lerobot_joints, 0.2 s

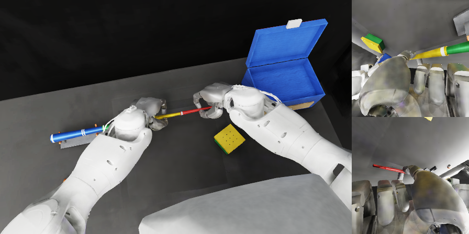R joints 57 -30 25 63 -117 14 -2, 542 -102 58, 0 34 -94, -100 -1 0, 5, tips -36 -88 191, -34 -99 191, -19 -77 100, 0 -79 94, 19 -84 81. L joints 63 -18 12 56 -104 7 -12, 542 19 56, 0 -34 -94, 100 1 0, 10, tips -39 88 191, -37 104 192, -17 76 101, 2 78 95, 22 81 85. Camera 191 52 875, 38 -8 -92, -20 -98 0
{"right_j1.pos": 57.4, "right_j2.pos": -30.3, "right_j3.pos": 25.4, "right_j4.pos": 62.5, "right_j5.pos": -116.9, "right_j6.pos": 14.2, "right_j7.pos": -1.5, "right_grip.pos": 5, "right_thumb_x.pos": -35.7, "right_thumb_y.pos": -88.2, "right_thumb_z.pos": 191.4, "right_index_x.pos": -34.2, "right_index_y.pos": -98.6, "right_index_z.pos": 190.6, "right_middle_x.pos": -18.9, "right_middle_y.pos": -76.7, "right_middle_z.pos": 99.8, "right_ring_x.pos": -0.2, "right_ring_y.pos": -79.0, "right_ring_z.pos": 93.8, "right_little_x.pos": 19.3, "right_little_y.pos": -84.1, "right_little_z.pos": 81.2, "left_j1.pos": 62.7, "left_j2.pos": -17.7, "left_j3.pos": 12.4, "left_j4.pos": 56.2, "left_j5.pos": -104.5, "left_j6.pos": 6.7, "left_j7.pos": -11.6, "left_grip.pos": 11, "left_thumb_x.pos": -38.8, "left_thumb_y.pos": 88.2, "left_thumb_z.pos": 191.4, "left_index_x.pos": -37.3, "left_index_y.pos": 104.4, "left_index_z.pos": 191.8, "left_middle_x.pos": -16.5, "left_middle_y.pos": 76.1, "left_middle_z.pos": 101.2, "left_ring_x.pos": 1.9, "left_ring_y.pos": 78.0, "left_ring_z.pos": 94.7, "left_little_x.pos": 21.6, "left_little_y.pos": 80.8, "left_little_z.pos": 84.9}

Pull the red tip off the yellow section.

{"right_j1.pos": 57.4, "right_j2.pos": -31.6, "right_j3.pos": 25.5, "right_j4.pos": 62.5, "right_j5.pos": -116.8, "right_j6.pos": 13.9, "right_j7.pos": 0.0, "right_grip.pos": 0, "right_thumb_x.pos": -35.7, "right_thumb_y.pos": -88.0, "right_thumb_z.pos": 191.5, "right_index_x.pos": -34.2, "right_index_y.pos": -98.6, "right_index_z.pos": 190.6, "right_middle_x.pos": -18.9, "right_middle_y.pos": -76.7, "right_middle_z.pos": 99.8, "right_ring_x.pos": -0.2, "right_ring_y.pos": -78.9, "right_ring_z.pos": 93.9, "right_little_x.pos": 19.3, "right_little_y.pos": -84.1, "right_little_z.pos": 81.2, "left_j1.pos": 62.8, "left_j2.pos": -17.6, "left_j3.pos": 12.4, "left_j4.pos": 56.1, "left_j5.pos": -104.5, "left_j6.pos": 6.6, "left_j7.pos": -11.6, "left_grip.pos": 0, "left_thumb_x.pos": -38.8, "left_thumb_y.pos": 88.2, "left_thumb_z.pos": 191.5, "left_index_x.pos": -37.3, "left_index_y.pos": 104.4, "left_index_z.pos": 191.8, "left_middle_x.pos": -16.5, "left_middle_y.pos": 76.1, "left_middle_z.pos": 101.2, "left_ring_x.pos": 1.9, "left_ring_y.pos": 78.0, "left_ring_z.pos": 94.6, "left_little_x.pos": 21.5, "left_little_y.pos": 80.9, "left_little_z.pos": 84.9}
